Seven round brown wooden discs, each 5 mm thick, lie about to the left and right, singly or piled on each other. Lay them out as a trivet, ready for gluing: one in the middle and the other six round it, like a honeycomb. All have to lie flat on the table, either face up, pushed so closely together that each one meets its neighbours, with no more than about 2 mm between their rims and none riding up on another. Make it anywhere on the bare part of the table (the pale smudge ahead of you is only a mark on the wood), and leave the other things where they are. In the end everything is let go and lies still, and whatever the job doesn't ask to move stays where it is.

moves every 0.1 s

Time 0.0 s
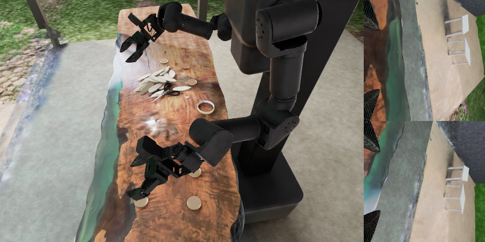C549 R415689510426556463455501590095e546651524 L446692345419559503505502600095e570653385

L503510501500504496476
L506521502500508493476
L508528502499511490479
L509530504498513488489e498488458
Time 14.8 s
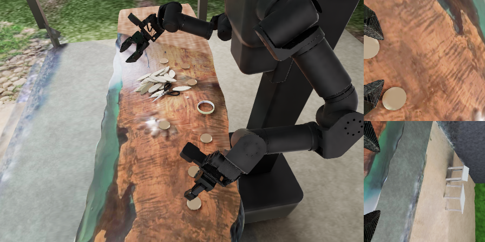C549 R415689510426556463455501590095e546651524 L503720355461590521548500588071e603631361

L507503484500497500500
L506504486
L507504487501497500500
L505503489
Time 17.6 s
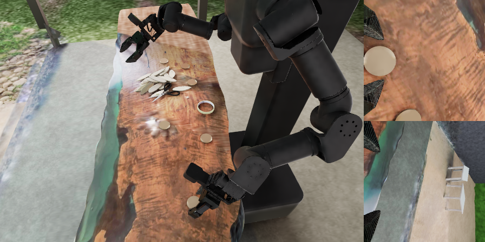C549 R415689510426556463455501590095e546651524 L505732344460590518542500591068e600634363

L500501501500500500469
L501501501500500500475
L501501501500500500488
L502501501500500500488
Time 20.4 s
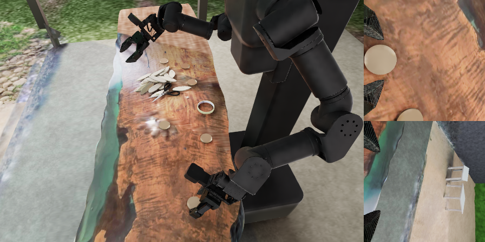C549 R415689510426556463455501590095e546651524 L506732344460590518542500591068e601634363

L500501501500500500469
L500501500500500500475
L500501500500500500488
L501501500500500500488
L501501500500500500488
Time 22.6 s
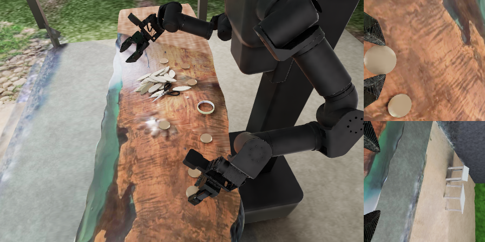C549 R415689510426556463455501590095e546651524 L505721351460590519543500590053e604632364

L494496538
L494498537500502500490
L494499538
L492499537501502500490
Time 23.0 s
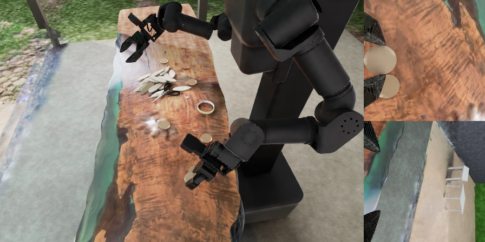C549 R415689510426556463455501590095e546651524 L503720365461590519545500590053e604634367

L492500538
L491499536500502501490
L492499538
L493500538500502500490
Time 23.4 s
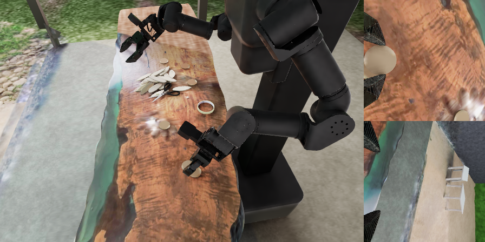C549 R415689510426556463455501590095e546651524 L501720379462590520546500589053e602637370

L492500538501502500490
L491499538501502501490
L491499537500502501490
L492499538
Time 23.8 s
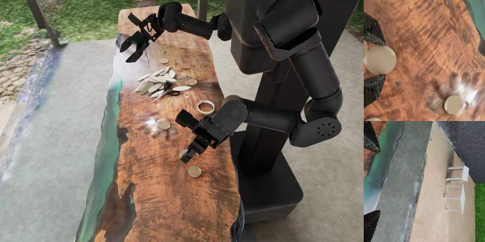C549 R415689510426556463455501590095e546651524 L498720393462590521548500587053e598641374

L492498538501502500490
L492498538
L491498537500502501490
L491499538
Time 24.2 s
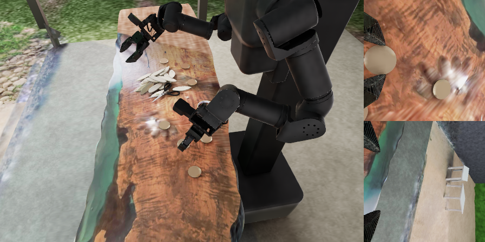C549 R415689510426556463455501590095e546651524 L495720407462590522550500586053e594645379

L492499538501503500490
L493500537
L492500536
L493500538500502501490
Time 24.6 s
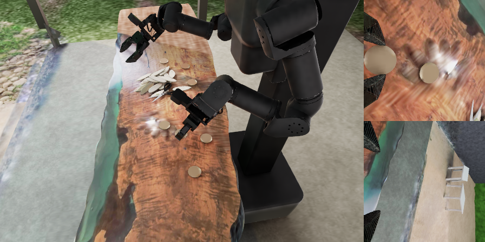C549 R415689510426556463455501590095e546651524 L493720421463590523552500585053e588648385

L493502537
L493504536500502500490
L494509534
L494511529500502500490
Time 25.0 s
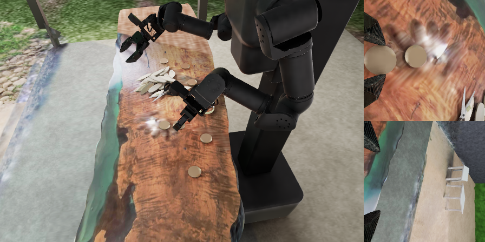C549 R415689510426556463455501590095e546651524 L491722433463590524554500584053e584651392

L496510520
L496510513
L497512510
L499512510500501500490
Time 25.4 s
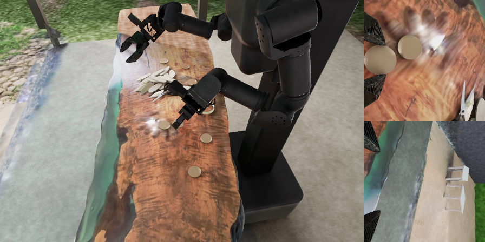C549 R415689510426556463455501590095e546651524 L489727440463590525555500583053e582652396

L499510508e494502498
L499507506e493502496
L498506501
L499507501499501500490
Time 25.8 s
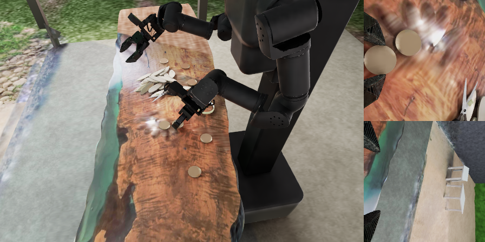C549 R415689510426556463455501590095e546651524 L489730442464590525556500583053e581652395

L499508501
L498508502
L499505502
L499502500e495501493
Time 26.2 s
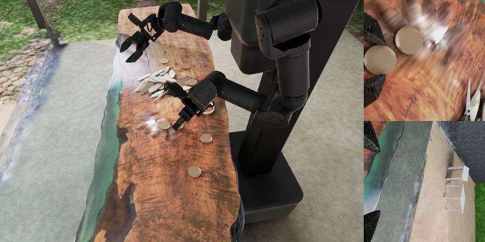C549 R415689510426556463455501590095e546651524 L489732442464590525556500583053e580652396

Le496501492
L499500498
hold
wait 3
L497501499
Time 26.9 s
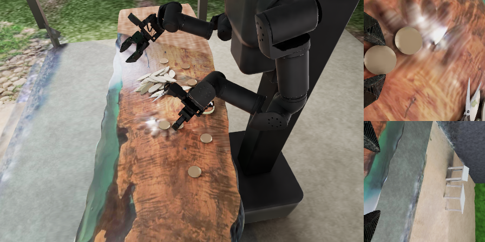C549 R415689510426556463455501590095e546651524 L489732442464590525556500583053e579652394

L494501498
L493501498
L495501499
L497501500e492501493
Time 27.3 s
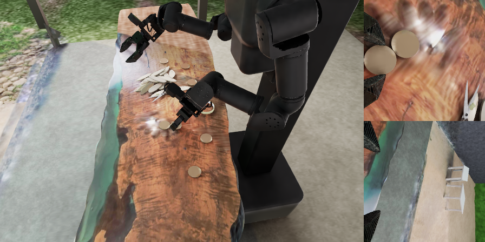C549 R415689510426556463455501590095e546651524 L487732442464590525556500583053e577653394

Le494501493
L499501498
hold
hold
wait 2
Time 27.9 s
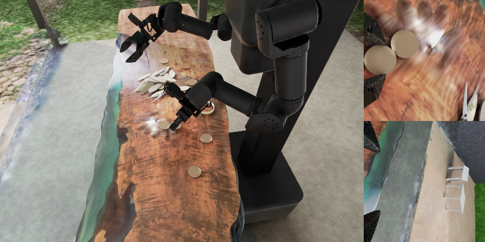C549 R415689510426556463455501590095e546651524 L486732442464590525556500583053e576653392

L500501500500501500514
L500501500500501500508
L501500500500500500505
L501499502
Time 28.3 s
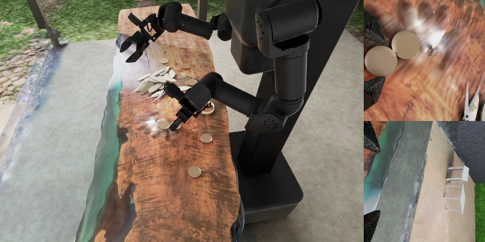C549 R415689510426556463455501590095e546651524 L486733441464590524557501582060e575653391

L501499502
hold
L500493501
L501488500
L502480494501506500511
L504476488501512500511
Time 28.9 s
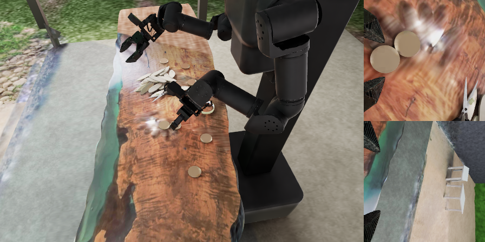C549 R415689510426556463455501590095e546651524 L488728440466590527561499579064e575652386

L503476478500515501509
L505479475500516501500
L507486469499517501500
L507490468500517501500
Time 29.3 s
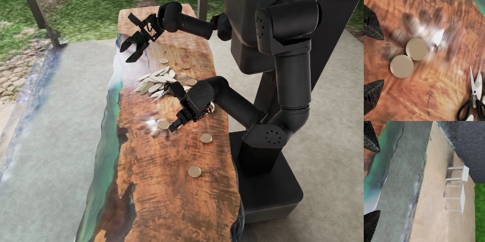C549 R415689510426556463455501590095e546651524 L491721429473590535577499563070e571646366

L508495467499517501500
L508497466499516501500
L509498466500516501500
L510499465500516500500
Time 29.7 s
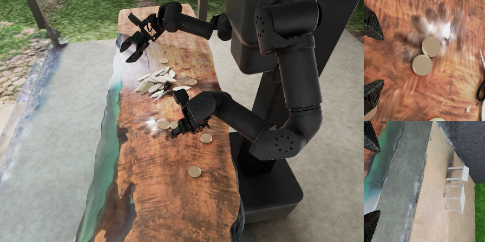C549 R415689510426556463455501590095e546651524 L495720417481589541590499543070e571635349

L510501463499516500500
L510500464499516500500
L510500464499515500500
L509500464499513500500
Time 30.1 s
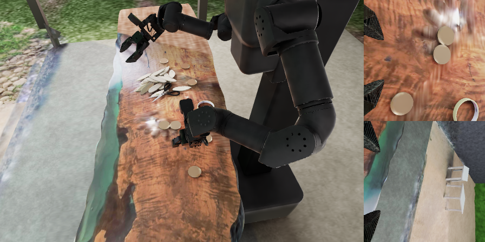C549 R415689510426556463455501590095e546651524 L500720404491590544598500522070e571623337

L509501464499507500500
L509501464
L511502466
L510502470
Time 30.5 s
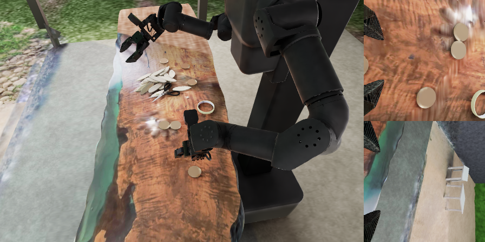C549 R415689510426556463455501590095e546651524 L504720391492590543598500518070e573614332

L508502478
L506503483
L505504486
L504504486
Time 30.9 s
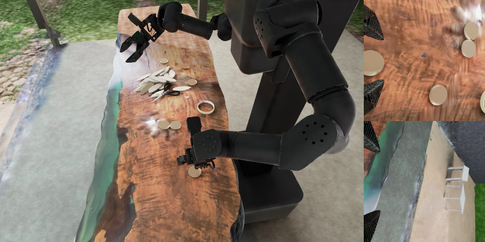C549 R415689510426556463455501590095e546651524 L506721384492590543598500518070e573609329

L504503489
L503502491
L502501496
L501502497
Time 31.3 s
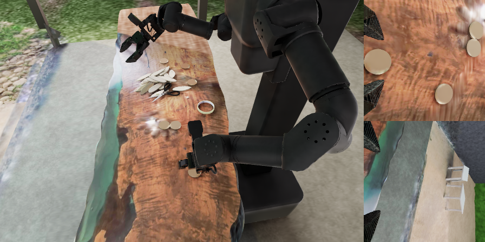C549 R415689510426556463455501590095e546651524 L507722381492590543598500518070e574608329

L501504496
L502505495
L502505496
L502503499
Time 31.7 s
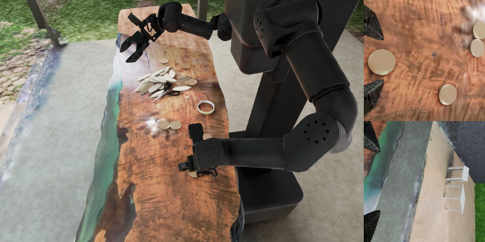C549 R415689510426556463455501590095e546651524 L507724379492590543598500518070e574608329

hold
L501500502
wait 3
L501505502
L502510503
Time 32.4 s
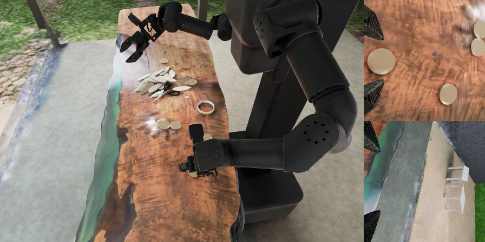C549 R415689510426556463455501590095e546651524 L508725379492590543598500518070e574609329

L502515502
L501515501
L500513500
L499511499
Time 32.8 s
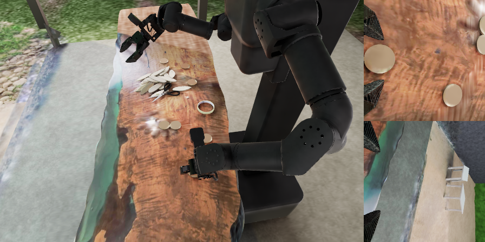C549 R415689510426556463455501590095e546651524 L509731380492590543598500518070e574613332

L499508499
L499505499
L499502499
L499501500
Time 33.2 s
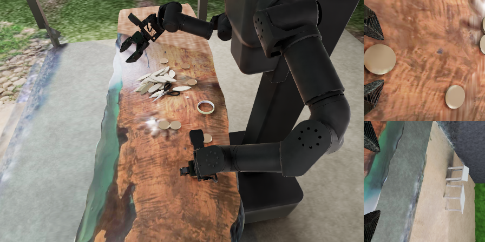C549 R415689510426556463455501590095e546651524 L508732380492590543598500518070e574615333

L499501500500500500469
L499501500500500500469
L499500499500500500475
L500501499500500500488
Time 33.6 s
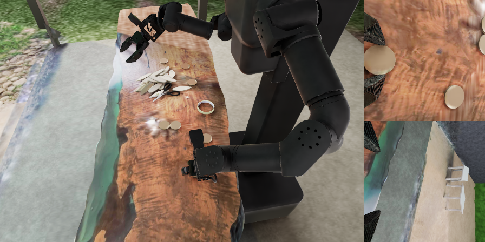C549 R415689510426556463455501590095e546651524 L508732380492590544598500518053e574615333

L500501499500500500488
L500501499499500500488
L500497499
L500492499
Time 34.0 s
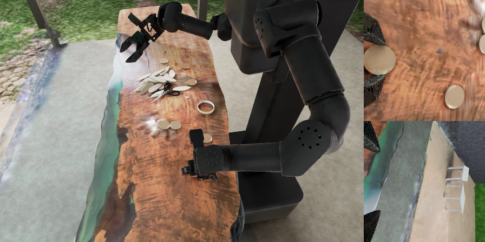C549 R415689510426556463455501590095e546651524 L508732380493590543598500518053e574614332

L500483499
L499476498
L498483498
L499494499
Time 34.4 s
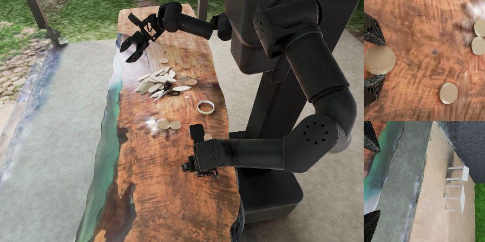C549 R415689510426556463455501590095e546651524 L508725379492590543598500517053e574609329

hold
hold
hold
L495492507
L490486515500501500490
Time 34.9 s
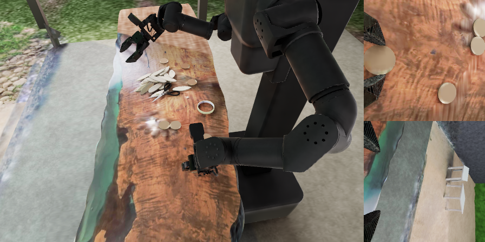C549 R415689510426556463455501590095e546651524 L508724381493590543598499518053e574610330

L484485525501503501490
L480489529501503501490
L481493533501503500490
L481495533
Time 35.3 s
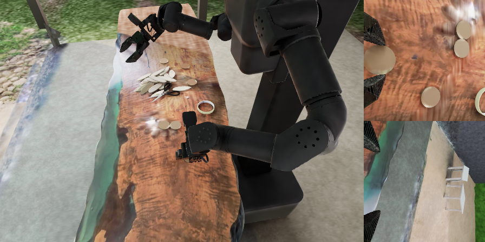C549 R415689510426556463455501590095e546651524 L502721392495590543599499514050e571617333

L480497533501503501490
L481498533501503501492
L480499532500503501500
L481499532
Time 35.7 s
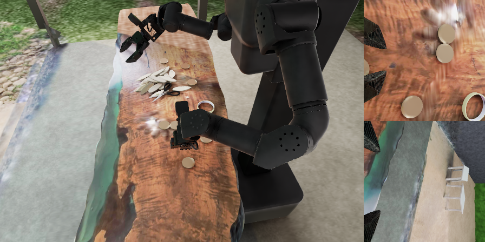C549 R415689510426556463455501590095e546651524 L495720404496590543599500510040e567626339

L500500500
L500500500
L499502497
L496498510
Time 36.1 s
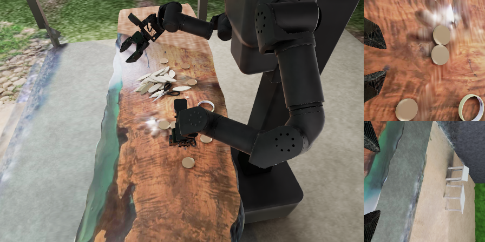C549 R415689510426556463455501590095e546651524 L494720406496590544600500510040e565627340

hold
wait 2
L504501490497498499500
L509503480495496499500
L512504473493494499500
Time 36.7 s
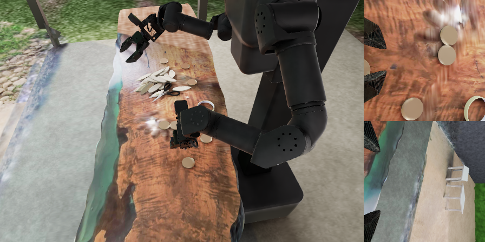C549 R415689510426556463455501590095e546651524 L496721401495592539599500514040e567626339

L513504471493493499500
L513503472493493499500
L513503474493494498500
L509502482495496499500
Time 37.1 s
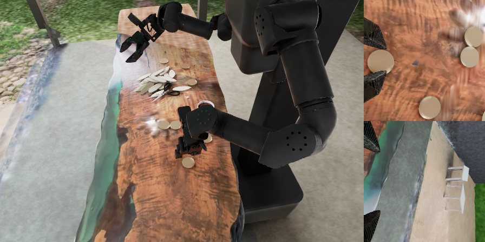C549 R415689510426556463455501590095e546651524 L500722391494595529597499523040e570622336

L506503486496496500500
L506503486496496499500
L506503488496497499500
L504501490497498499500
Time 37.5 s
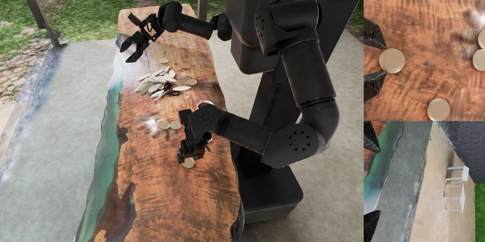C549 R415689510426556463455501590095e546651524 L502723386493597524596500527040e571621336

L504501492498498499500
L503502492498498499500
L503503493497498500500
L503504493497497500500
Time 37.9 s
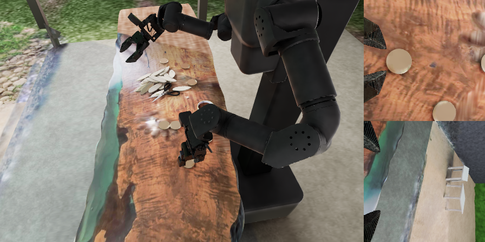C549 R415689510426556463455501590095e546651524 L503724382493598520595500530040e572621336

L504503496498498499500
L502502498
hold
hold
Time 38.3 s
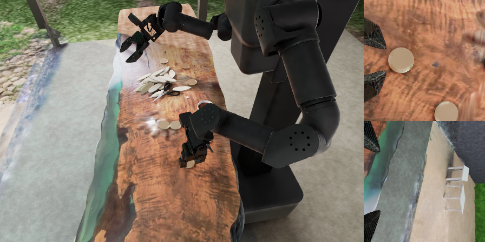C549 R415689510426556463455501590095e546651524 L504725382494598519595500531040e572621336

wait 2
L500503500
L500506500
L500507501
L499507500
